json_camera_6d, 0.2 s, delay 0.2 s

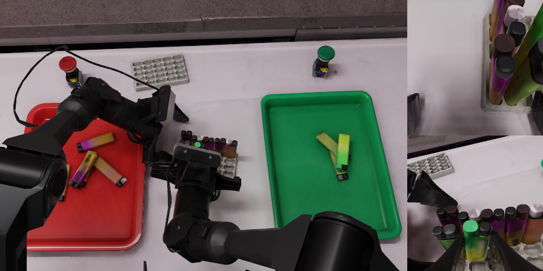R -9 33 858, 5 -57 82, 98 18 6, 22. L -50 9 939, 71 37 59, -7 88 -46, 99. Camera 871, 0 -43 -90
{"right": {"position": [-0.009, 0.033, 0.858], "rotation": [0.183, -0.800, -0.572, 0.982, 0.180, 0.062], "gripper": 0.022}, "left": {"position": [-0.050, 0.009, 0.939], "rotation": [0.697, -0.290, -0.657, -0.070, 0.883, -0.464], "gripper": 0.099}}

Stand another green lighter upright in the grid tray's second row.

{"right": {"position": [-0.010, 0.031, 0.861], "rotation": [0.174, -0.797, -0.578, 0.984, 0.169, 0.062], "gripper": 0.011}, "left": {"position": [-0.052, 0.012, 0.941], "rotation": [0.708, -0.277, -0.650, -0.084, 0.881, -0.466], "gripper": 0.100}}
